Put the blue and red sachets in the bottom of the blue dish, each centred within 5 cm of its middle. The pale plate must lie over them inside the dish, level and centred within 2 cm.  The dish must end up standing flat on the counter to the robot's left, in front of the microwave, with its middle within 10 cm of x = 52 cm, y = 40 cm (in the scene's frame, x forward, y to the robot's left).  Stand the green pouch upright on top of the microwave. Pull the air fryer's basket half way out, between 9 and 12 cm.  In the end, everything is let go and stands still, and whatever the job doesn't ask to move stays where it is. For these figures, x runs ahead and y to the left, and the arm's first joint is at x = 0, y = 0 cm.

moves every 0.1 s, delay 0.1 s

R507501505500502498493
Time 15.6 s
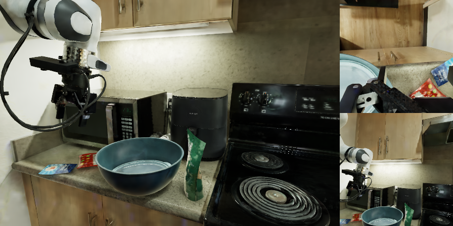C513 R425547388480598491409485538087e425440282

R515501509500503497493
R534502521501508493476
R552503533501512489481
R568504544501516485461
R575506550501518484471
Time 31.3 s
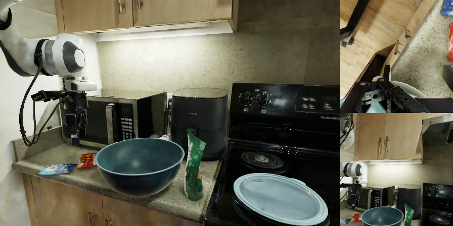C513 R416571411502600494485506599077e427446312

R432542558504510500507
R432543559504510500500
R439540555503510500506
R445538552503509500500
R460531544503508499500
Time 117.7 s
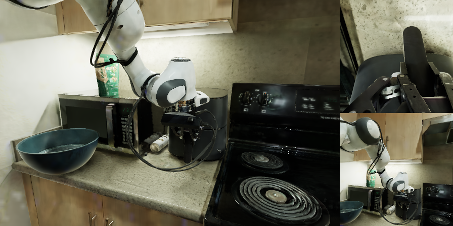C513 R518580435513593534406500535034e450462334

R479501442
R480501447
R484501458
R487501468
R490500475
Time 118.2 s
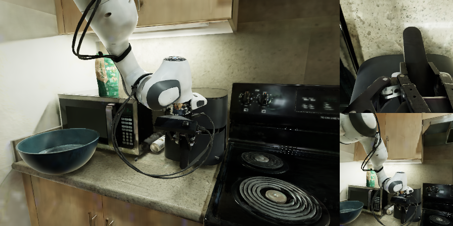C513 R514580425513593533407500536034e448456328

R491500480
R492500481
R493500483
R494500486
R495500490
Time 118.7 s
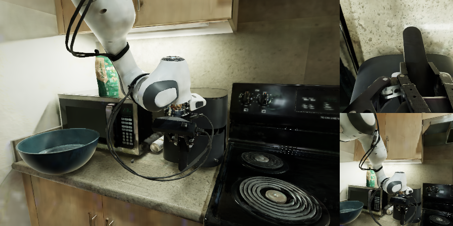C513 R513580421513593533407500536034e447455326

R497500495
hold
R499500503
R500500504
R500500504
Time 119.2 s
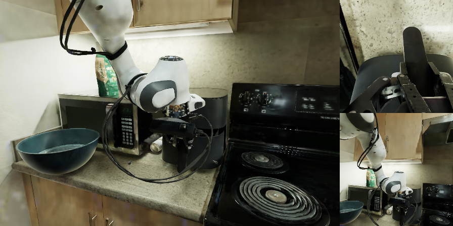C513 R512580418513593533407500536034e447453324

R500500504
R500500504
R500500504
R500500504
R500500504
R500500504
R500500504
R500500504
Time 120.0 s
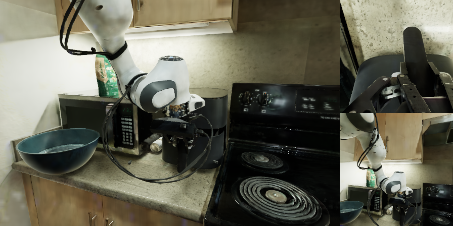C513 R512580418513593533406500535034e447453324

R500500504
R500500504500500501529
R500500504500500501529
R500500504500500501529
R502501501500501501522
R505503496499502501514
